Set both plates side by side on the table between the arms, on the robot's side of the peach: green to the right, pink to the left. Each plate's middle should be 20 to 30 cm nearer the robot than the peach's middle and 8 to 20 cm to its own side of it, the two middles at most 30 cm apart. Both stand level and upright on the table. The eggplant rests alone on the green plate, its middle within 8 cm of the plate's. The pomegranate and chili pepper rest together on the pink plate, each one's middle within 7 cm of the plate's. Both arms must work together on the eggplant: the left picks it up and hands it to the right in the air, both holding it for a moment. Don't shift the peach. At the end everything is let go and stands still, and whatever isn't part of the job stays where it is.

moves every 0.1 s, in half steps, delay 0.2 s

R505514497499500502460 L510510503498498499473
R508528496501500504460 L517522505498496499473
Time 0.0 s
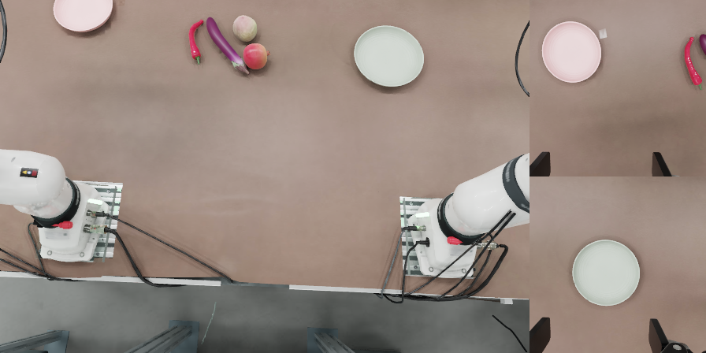C575 R607659438497600500600503502089e624604322 L380656435495600499597504478089e369601319

R519566491501502511460 L543552511496488501473
R528596486501502517461 L567578519494484500489
R539630475501502523477 L594608528490478499500
R547650463500502527482 L611628533488474498500
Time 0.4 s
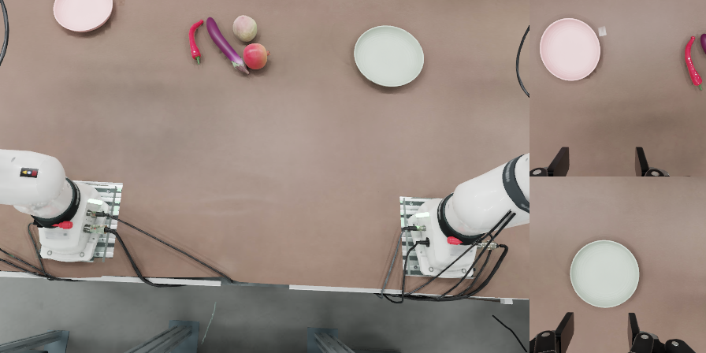C575 R609667439496600499600504501048e625604321 L383661435495600497598504481062e370602322

R550658455501502530500 L621638536486472498500
R549660452502502532500 L624640539486470498500
R546658454503504530500 L624636539487470496500
R543656457505504531500 L623630541487468494500
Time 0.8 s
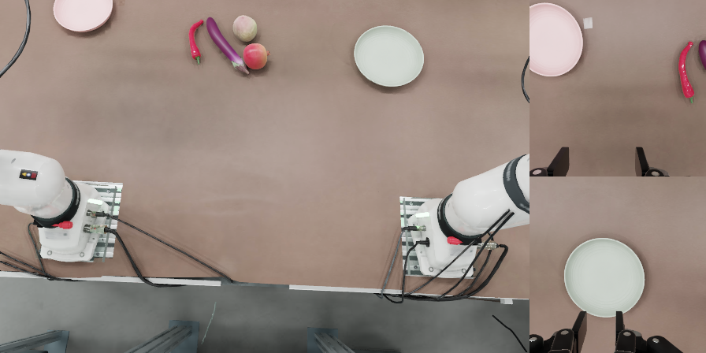C575 R618692436483599498599517500030e628603320 L398681439495599489600505494062e373605331

R542656461505504531500 L622624545487468494500
R544660468503504530500 L622624547487468494500
R546664475504504528500 L625624548488468492500
R548668482504504528500 L627626549488468492500
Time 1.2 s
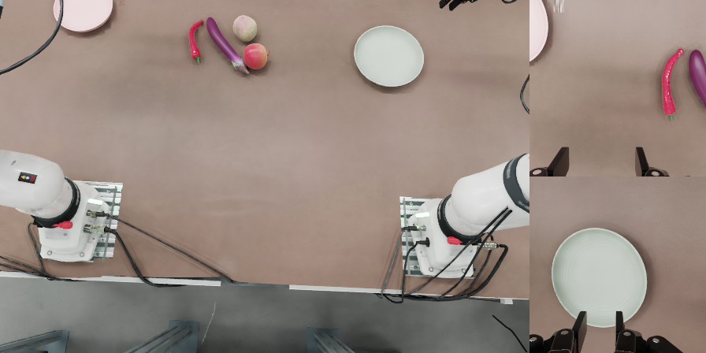C575 R625716430468595499595532498030e630605323 L415703442498598482600504509062e378613345

R544654487503504524500 L629628549486468491500
R541640490504504522500 L629628549486468491500
R528600498503504516500 L630630552488468492500
R518566504505502512500 L630630552488468490500
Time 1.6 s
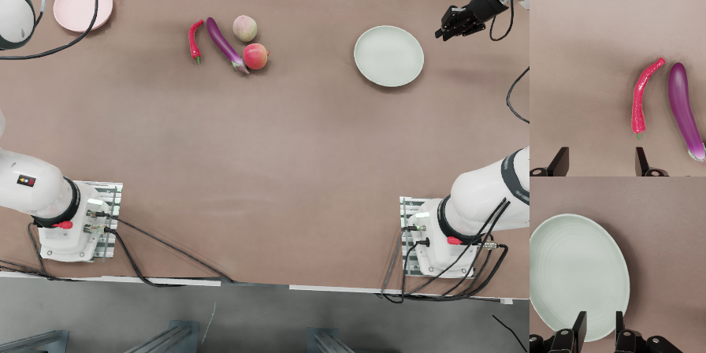C575 R633741425456590499590544496030e633609332 L431723447503597475597503524062e384626358

R505528512504502508500 L621618549490470491500
R496502518506502506500 L613606546490472491500
R493490521506502506500 L588576540494478492500
R493488521507500504500 L568550536496484492500
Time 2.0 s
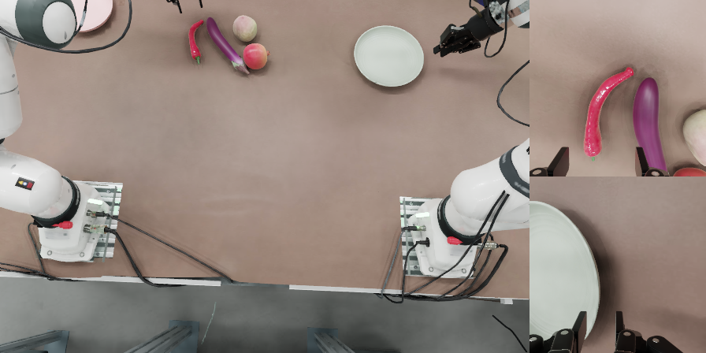C575 R636751423453588499588547495030e635613339 L447743451510595470593502537062e391642368

R495490517505500504500 L544520526498490493500
R495492515505500504500 L530498518497494495500
R494492513505500504500 L520488510497496497500
R494492513505500504500 L516484503
